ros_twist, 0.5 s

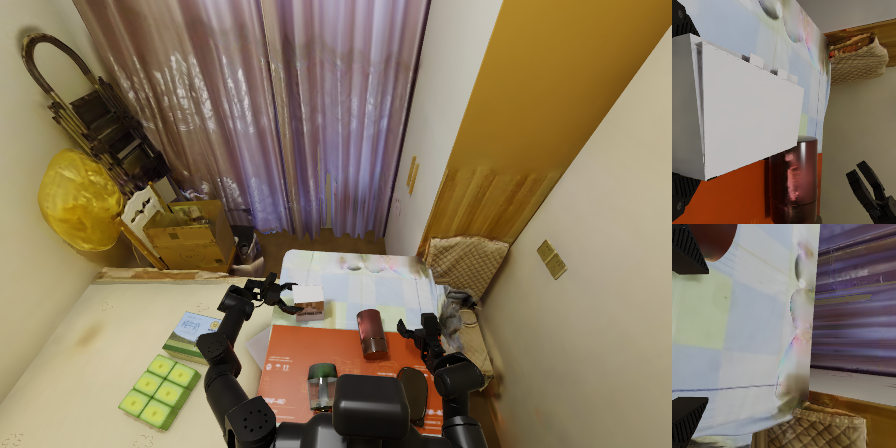R 478 -236 145, 80 11 -58, 13 -99 0, 108. L 548 233 115, 12 -87 -48, -99 -14 0, 86. Camera -58 56 1237, 70 4 -72, 6 -100 0

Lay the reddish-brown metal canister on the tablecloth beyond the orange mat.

right_twist: {linear: {x: 0.000, y: 0.000, z: 0.000}, angular: {x: 0.00, y: 0.00, z: 0.00}}
right_gripper: {position: 0.108}
left_twist: {linear: {x: 0.000, y: -0.001, z: 0.002}, angular: {x: 0.00, y: -0.01, z: 0.00}}
left_gripper: {position: 0.108}
